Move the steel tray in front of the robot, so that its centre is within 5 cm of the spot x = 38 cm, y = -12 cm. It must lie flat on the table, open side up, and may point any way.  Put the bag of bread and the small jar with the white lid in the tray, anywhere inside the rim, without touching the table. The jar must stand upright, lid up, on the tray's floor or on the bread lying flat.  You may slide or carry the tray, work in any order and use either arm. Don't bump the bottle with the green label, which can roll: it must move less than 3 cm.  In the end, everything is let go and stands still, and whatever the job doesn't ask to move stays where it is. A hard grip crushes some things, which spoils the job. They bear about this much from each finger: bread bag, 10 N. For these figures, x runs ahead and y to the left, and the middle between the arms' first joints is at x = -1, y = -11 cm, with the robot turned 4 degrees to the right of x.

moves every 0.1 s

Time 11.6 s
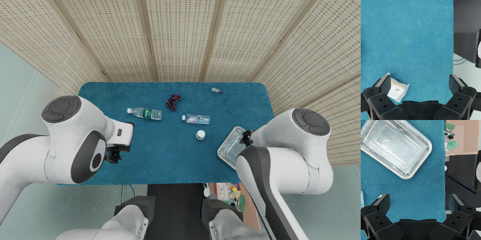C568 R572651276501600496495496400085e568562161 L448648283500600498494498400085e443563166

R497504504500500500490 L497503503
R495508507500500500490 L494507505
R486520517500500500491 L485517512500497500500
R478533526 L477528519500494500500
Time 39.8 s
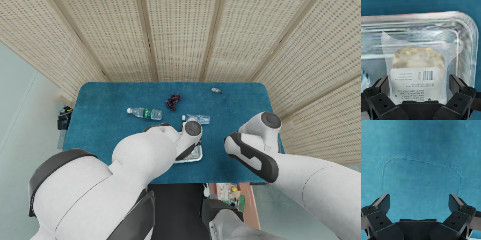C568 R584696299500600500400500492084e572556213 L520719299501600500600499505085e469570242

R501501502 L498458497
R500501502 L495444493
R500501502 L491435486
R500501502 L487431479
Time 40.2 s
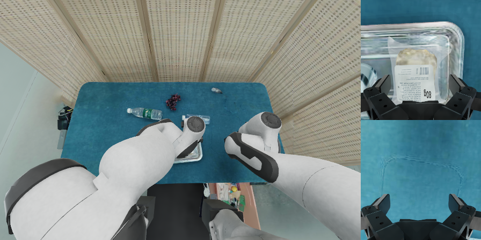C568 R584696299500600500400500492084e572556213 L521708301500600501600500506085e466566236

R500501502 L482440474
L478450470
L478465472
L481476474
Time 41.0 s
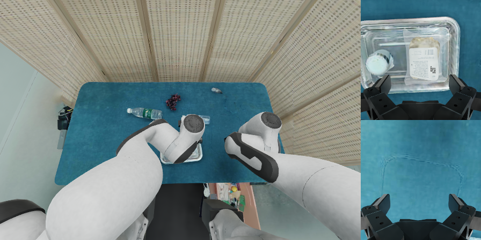C568 R584696299500600500400500492084e572556213 L517693296500600502600500506085e459559223

L493494487
L493493487
L493493489
L494493492
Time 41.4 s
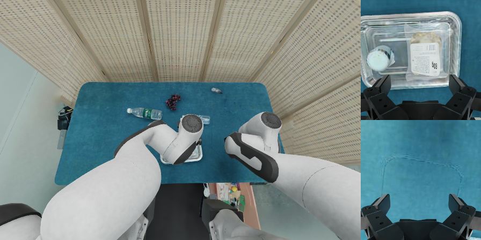C568 R584696299500600500400500492084e572556213 L516693293501600500600499505085e458558221

L496495495
L499497497
hold
L502502501
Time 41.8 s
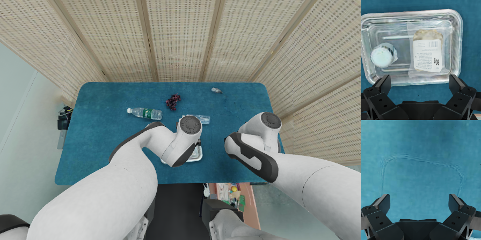C568 R584697299500600500400500492084e572556213 L515691292501600500600499505085e457557218

L502503502
L502503502
L502503502
L502503502
L502503502
L502503502
L502503502
L502503502
L502503502
L502502502
L502501503
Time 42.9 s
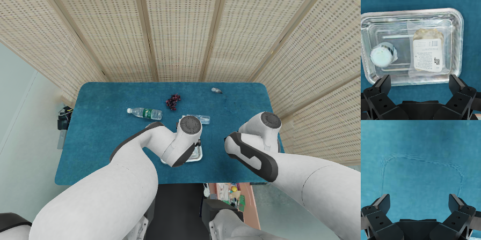C568 R584697299500600500400500492084e572556213 L515692292501600499600499505085e457557219

L502500503
L502500503
hold
hold
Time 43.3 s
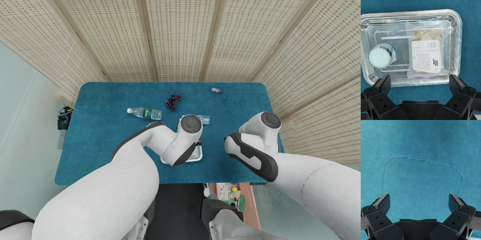C568 R584697299500600500400500492084e572556213 L515692292501600499600499505085e457557219

hold
hold
hold
hold
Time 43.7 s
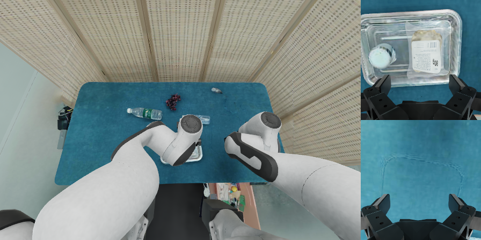C568 R584697299500600500400500492084e572556213 L515692293501600499600499505085e458558220

hold
hold
hold
hold
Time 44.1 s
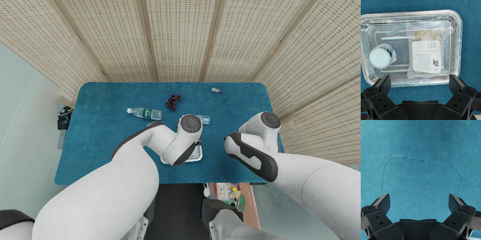C568 R584697299500600500400500492084e572556213 L515692293501600499600499505085e458558220

hold
hold
hold
hold
